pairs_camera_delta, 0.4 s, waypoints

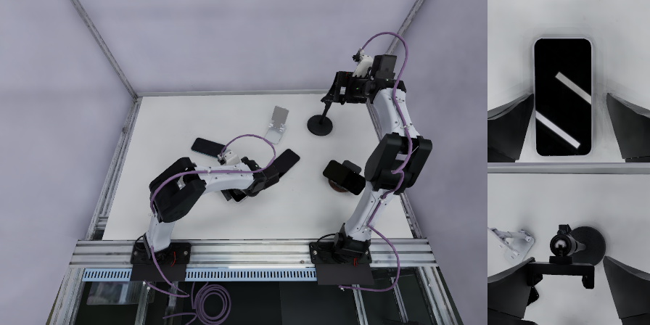R 360 -252 882, -29 -34 90, 96 -4 29, 89. L -36 75 906, -43 -17 89, 78 -56 28, 90. Camera 847, -2 -50 -87

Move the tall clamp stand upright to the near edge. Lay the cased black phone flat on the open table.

R: position x=-5 y=+1 z=-10 rotation rx=+1.3 ry=+0.7 rz=-1.3 grip=+1 | L: position x=-6 y=+6 z=+2 rotation rx=-0.8 ry=-0.7 rz=+0.9 grip=+1
